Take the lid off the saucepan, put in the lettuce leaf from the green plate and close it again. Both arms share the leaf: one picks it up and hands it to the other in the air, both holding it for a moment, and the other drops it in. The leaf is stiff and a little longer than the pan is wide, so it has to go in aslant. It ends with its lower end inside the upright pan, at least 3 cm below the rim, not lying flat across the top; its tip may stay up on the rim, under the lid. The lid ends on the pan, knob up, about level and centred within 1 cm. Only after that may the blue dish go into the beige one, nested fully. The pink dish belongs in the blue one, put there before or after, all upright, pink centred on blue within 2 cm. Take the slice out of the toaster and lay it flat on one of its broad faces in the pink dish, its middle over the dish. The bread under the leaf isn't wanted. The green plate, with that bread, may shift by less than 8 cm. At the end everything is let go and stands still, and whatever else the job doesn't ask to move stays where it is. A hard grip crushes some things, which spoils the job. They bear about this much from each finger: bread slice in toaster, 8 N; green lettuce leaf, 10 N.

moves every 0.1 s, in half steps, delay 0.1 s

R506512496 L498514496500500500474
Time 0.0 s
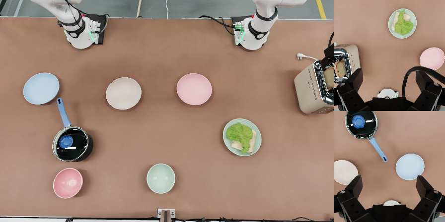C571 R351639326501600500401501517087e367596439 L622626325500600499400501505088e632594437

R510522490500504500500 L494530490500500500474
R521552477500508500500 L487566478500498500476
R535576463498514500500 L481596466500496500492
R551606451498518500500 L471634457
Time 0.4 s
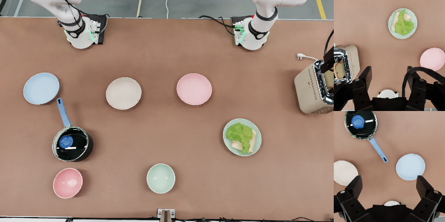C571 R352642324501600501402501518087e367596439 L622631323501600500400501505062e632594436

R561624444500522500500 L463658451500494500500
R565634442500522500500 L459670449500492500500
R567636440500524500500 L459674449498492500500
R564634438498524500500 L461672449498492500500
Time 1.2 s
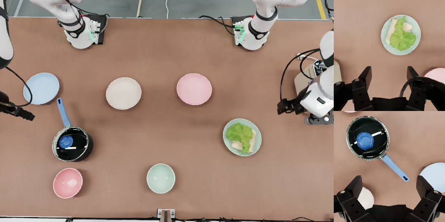C571 R368681307500600501407500537087e370601426 L612681308500600500400500500062e630598425

R562630436498526500500 L463666443498492500500
R558628439498524500500 L463666441498492498500
R557626441498522500500 L462666439500494498500
R547614449498518500500 L464664439500494498500
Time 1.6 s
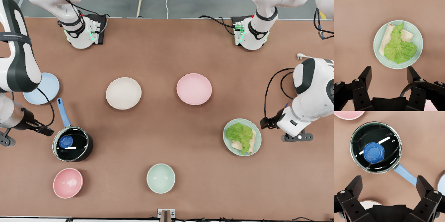C571 R377702299500600501412499548087e373606416 L607707300499600501400499497062e628604413

R539604453498516500500 L466660435498494498500
R525580463498512498500 L472646437498494496500
R517562472498508498500 L477634441496494496500
R511536478498506498500 L483606452496496496500
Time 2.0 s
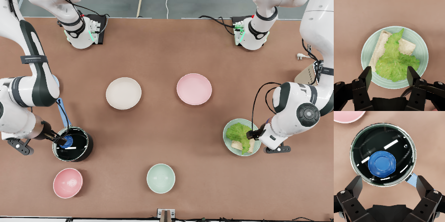C571 R382719295499600501415499553087e375612408 L603733295498600502400498495062e625613400

R510518482498506498500 L489582462
R510502484496504498500 L495550470
R510496484 L497524476
R510494486 L499504478
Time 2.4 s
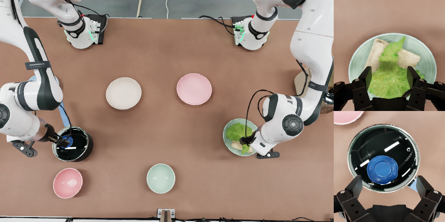C571 R382724294499600501415499553087e375614406 L601747292498600502400498494062e624621393

R510494488 L500494480
R510494490 L500492480
R510494490 L500494482
R510496490 L500496486
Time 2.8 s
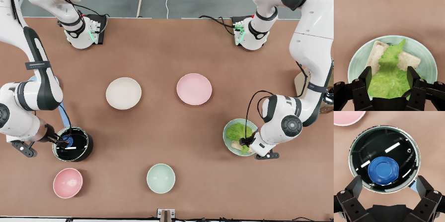C571 R382724294499600500416499554087e375614406 L601747291499600501400499494062e624622392

R508496492 L500500490
R506498496 L502502494
R504500498 L502504496
L502504498
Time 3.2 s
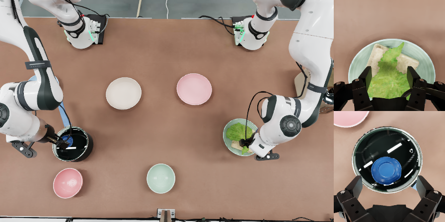C571 R383723293500600500416500554087e375614406 L601747290500600500400500493062e623622392

hold
hold
hold
hold
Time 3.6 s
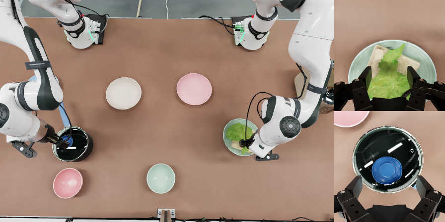C571 R383723293500600500416500555087e375614405 L601747289500600500400500493062e623623392

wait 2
R500508500 L502504502
R502518500 L502512500
R504536498 L502526500
R506550498 L502540498
R506560498 L502550498
R506562500 L502554496
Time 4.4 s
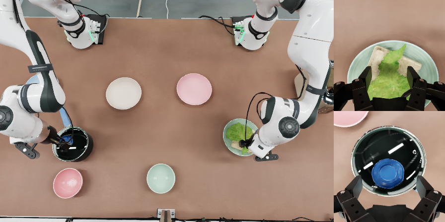C571 R383727292500600500416500555087e375616404 L601750289500600500400500493062e623624391

R504550502 L502546496
R502534504 L500536496
R500516504 L500522496
R500504504 L500512496
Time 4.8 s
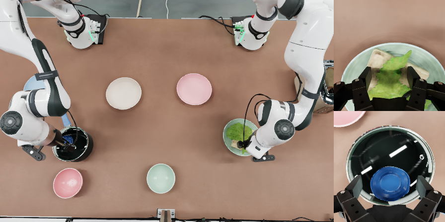C571 R384735292500600500416500554087e376619401 L602757289500600500400500493062e623627388

R500498506 L500506496
R500498506 L500506496
R500498506 L500506496
R500498506 L500506496
R500498506 L500506496
R500498508 L500504498
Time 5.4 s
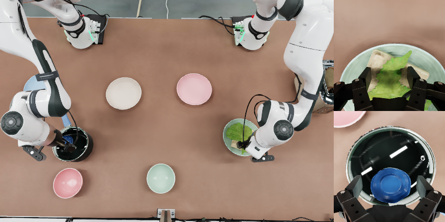C571 R384736291500600500416500555087e376619400 L602758289500600500400500493062e623628388

R500498508
R500498508
R500498508
R500496508
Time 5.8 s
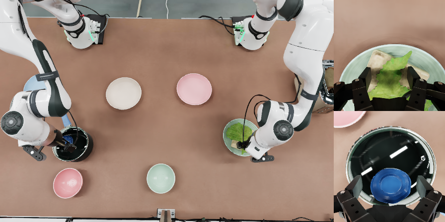C571 R384736291500600500416500555087e376619401 L602758289500600500400500493062e623628388

R500496506
R500496504
hold
hold
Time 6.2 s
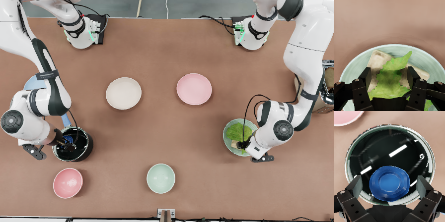C571 R384736292500600500416500555087e376618401 L602758289500600500400500493062e623628388

hold
hold
R500502498500500500460 L500500500500500500480
R500500498500500500460 L500500500500500500480
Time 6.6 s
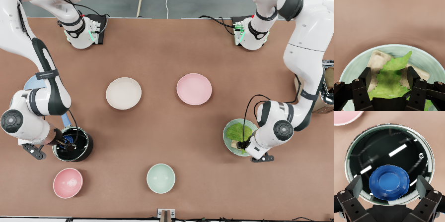C571 R384735293500600500416500555087e376618401 L602758289500600500400500493062e623628388

R500500498500500500460 L500500500500500500481
R500500498500500500460 L496502504
R498502500502500500460 L496504506
R500502498500500500460 L496504506
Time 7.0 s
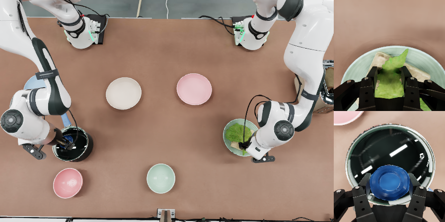C571 R384735293500600500416500555061e376618401 L602758288500600499400500493042e623628388

R500502498500500500460 L496504506
L496502504
L498502504
L498500504
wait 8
R500490498 L498494504
R500480498 L498490504
R504460500 L498474502
R510438502 L498458502
R536424509 L500432504
R558414519 L500408504
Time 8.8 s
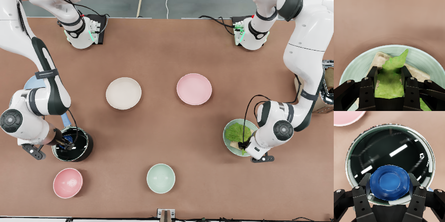C571 R385734292500600499416501555061e376618402 L601758288500600499400500493042e622628388

R597428532 L502396506
R621446541 L504394506
R637466549 L504412508
R641480557 L504434508
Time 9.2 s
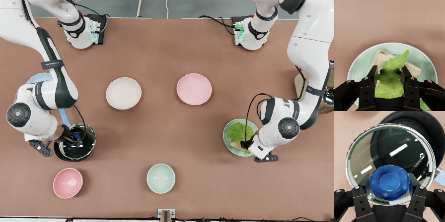C571 R400726294502600499416502555061e380615405 L601747288500600499400500494042e623624391

R631494557 L504458510
R621500555 L504472510
R599520546 L504476510
R583542536498500506490 L504476510
